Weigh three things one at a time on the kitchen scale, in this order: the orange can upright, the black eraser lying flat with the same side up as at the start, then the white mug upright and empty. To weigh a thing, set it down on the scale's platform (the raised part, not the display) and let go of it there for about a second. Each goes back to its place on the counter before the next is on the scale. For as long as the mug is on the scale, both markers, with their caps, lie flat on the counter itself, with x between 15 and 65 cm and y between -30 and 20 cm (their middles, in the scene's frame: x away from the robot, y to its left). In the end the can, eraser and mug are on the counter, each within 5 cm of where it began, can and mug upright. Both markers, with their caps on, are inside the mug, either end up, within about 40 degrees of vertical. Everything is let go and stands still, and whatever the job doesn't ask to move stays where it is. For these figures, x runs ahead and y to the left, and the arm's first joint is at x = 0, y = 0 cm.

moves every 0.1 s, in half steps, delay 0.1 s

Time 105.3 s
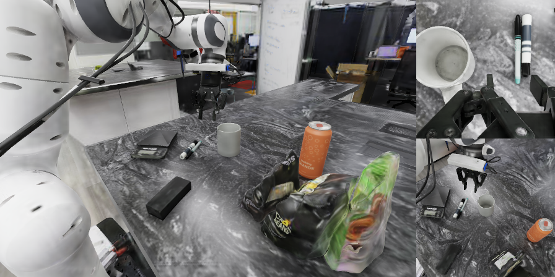C527 R495573427485590459406499533049e451490350

R466534521475502508500
R471526514478502506500
R477512512482502503500
R481508510486502501500
R482504505488502501500
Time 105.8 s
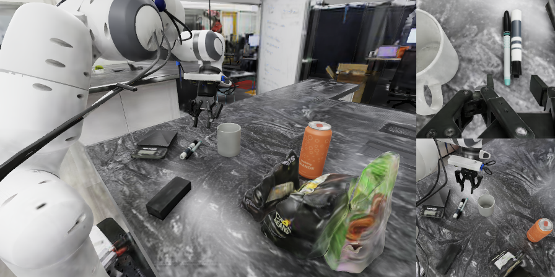C527 R491581430481585451406499533049e454497358

R482504503490502501500
R484504501490502501500
R482504501490502501500
R482506501490502501500
R482504501490502501500
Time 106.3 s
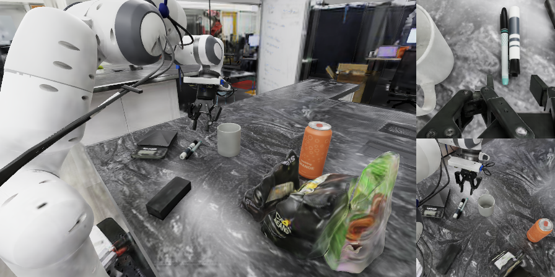C527 R489584430480584449406498534049e455499361

R484498501490502501500
R486492501492502499500
R488488501492502499500
R490486501492500499500
R490486501492500499500
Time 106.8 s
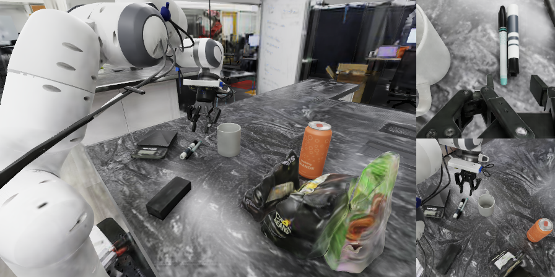C527 R489586430480583448406499534049e455500361

R490488501494500498500
R490488501494502500500
R490488499494502500500
R490488499494502500500
R490488499494502500500
R490488499494502500500
R490488499494502500500
R490490501494502500500
